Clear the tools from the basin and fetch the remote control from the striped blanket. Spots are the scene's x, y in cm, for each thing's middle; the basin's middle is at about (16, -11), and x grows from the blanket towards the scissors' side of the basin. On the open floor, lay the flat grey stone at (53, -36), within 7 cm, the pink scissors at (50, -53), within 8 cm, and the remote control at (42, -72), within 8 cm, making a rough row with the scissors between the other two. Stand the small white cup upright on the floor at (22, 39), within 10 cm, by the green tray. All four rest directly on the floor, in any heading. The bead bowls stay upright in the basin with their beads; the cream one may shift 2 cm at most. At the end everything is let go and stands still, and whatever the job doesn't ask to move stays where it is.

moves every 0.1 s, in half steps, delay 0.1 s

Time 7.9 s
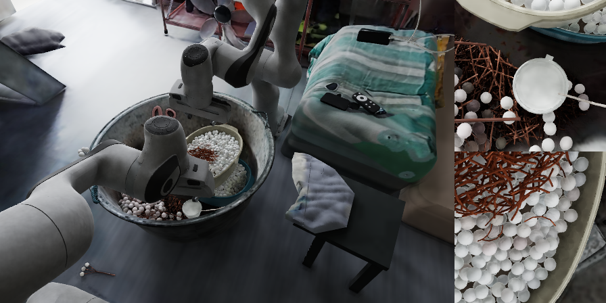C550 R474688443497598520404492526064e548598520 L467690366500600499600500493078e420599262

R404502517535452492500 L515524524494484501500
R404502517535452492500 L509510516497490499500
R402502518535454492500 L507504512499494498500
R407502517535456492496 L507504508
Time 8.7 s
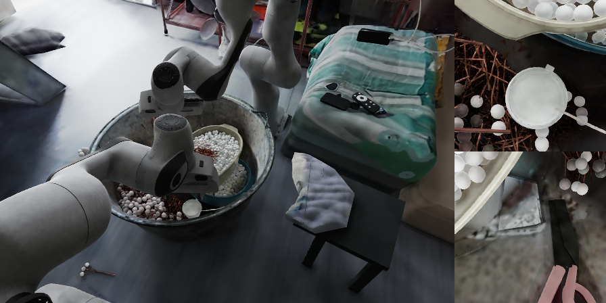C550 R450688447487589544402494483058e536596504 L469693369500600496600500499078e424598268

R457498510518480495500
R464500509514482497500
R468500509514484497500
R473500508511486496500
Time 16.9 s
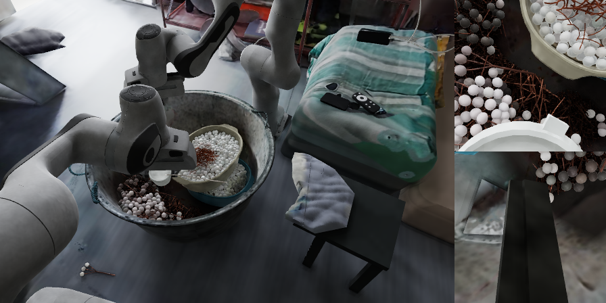C550 R437688462490599504405491470035e540597515 L455674374499600502600501503062e421600259

R494476501492496493500 L500484488496506497500
R494478501494496494500 L502486492
R495484498494496494500 L503490494
R495486498497498495500 L506496494
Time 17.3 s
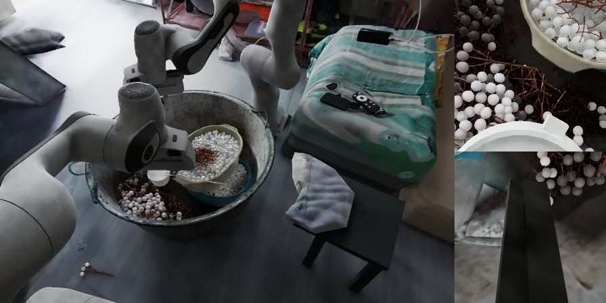C550 R436687462491600501405492469035e540597516 L454672373499600501600501500062e421600259

R495488498497498495500 L507500496
R495488498497498495500 L505502497
R493488499 L503502498
R493492499
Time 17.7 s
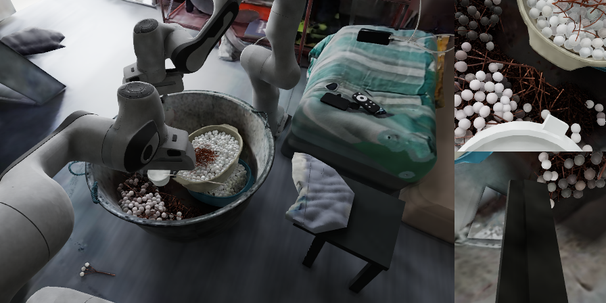C550 R436686462492600500405493469035e540597516 L454671373499600501600501499062e420601258

R495498498
hold
R499504498
R499506498
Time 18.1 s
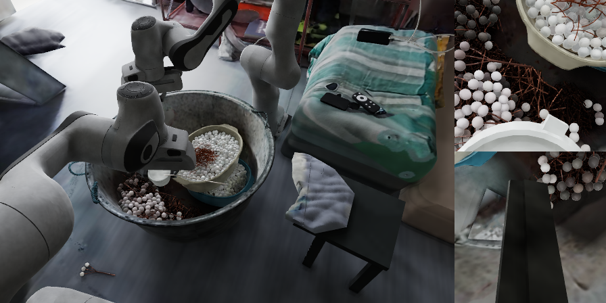C550 R436684462493600499405493468035e540597517 L455671372500600500600500499062e420601258

R497504499
R498504501
hold
hold
hold
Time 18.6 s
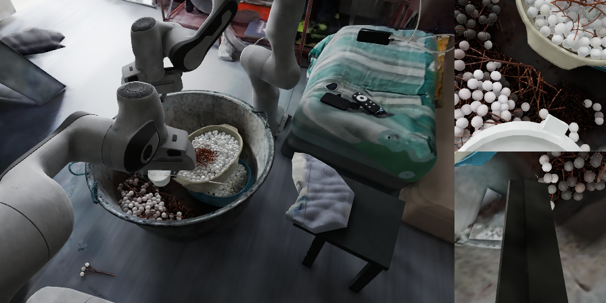C550 R436685462493600500405494468035e539597516 L455672372500600500600500499062e420601258

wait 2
R493500513497500499500 L483500494500490500500
R490500526494500497500 L464498485500478500500
R481500545487498493500 L438498475498464501500
R477498558482498492500 L419494465498456501500
R476496568479498491500 L409492459501450502500
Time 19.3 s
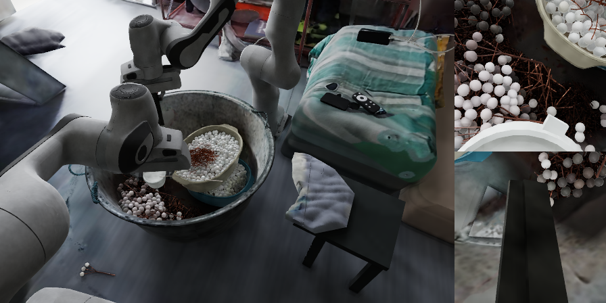C550 R434685467496600495405495469035e539597518 L449672370501600498599499513062e421602255

R477496570479498491500 L407492456501448502500
R480494571479496491500 L406492454502448503500
R481494568479496491500 L406494454500448504500
R481494568479496491500 L404494455501448506500
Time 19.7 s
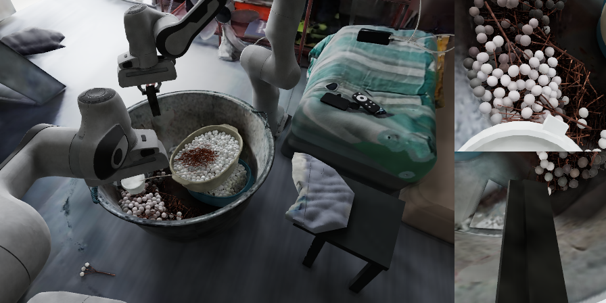C550 R429685478501599484405495469035e538597520 L436671364503600498593498538062e422605247

R481494568481496490500 L402494456501448506500
R478498567480496488500 L401494457499446507500
R478500567480496488500 L402494456499446507500
R477506565480496488500 L402496456499446507500
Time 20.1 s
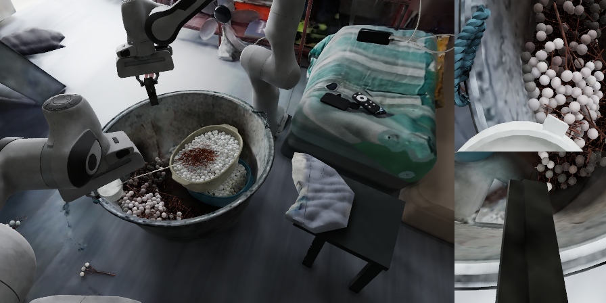C550 R426684489506596472405496469035e536598521 L422670359504600498579498561062e426609240

R479510564480496488500 L402496456499448507500
R482514563480496488500 L402496456498448508500
R484520562479494487500 L402494456498448508500
R486526561480494488500 L402494456498446508500
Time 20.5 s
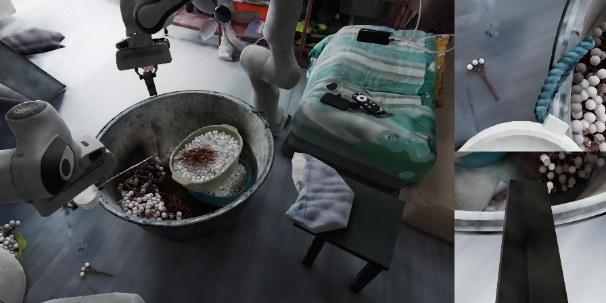C550 R424686499511591460405497468035e531598519 L409669353505600498561499579062e432612237

R487532562483496489500 L402494456498446508500
R490538560492496493500 L402496456495446507500
R494544558497496495500 L402496456495446507500
R499550556 L405498457495446507500
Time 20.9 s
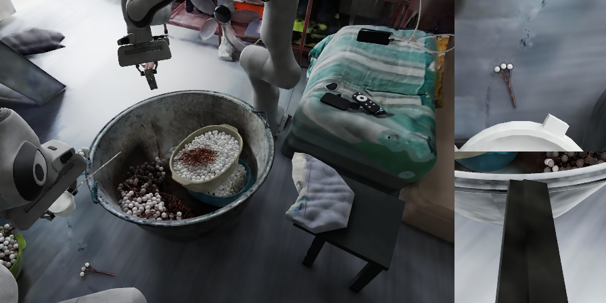C550 R423690509514587453405498468035e525598514 L396669347505600499538499593062e438613236

R503554555 L406500458495444507500
R510560554 L410508461494444506500
R514562554500498496500 L413514463494444506500
R516566550 L417528470494446506500
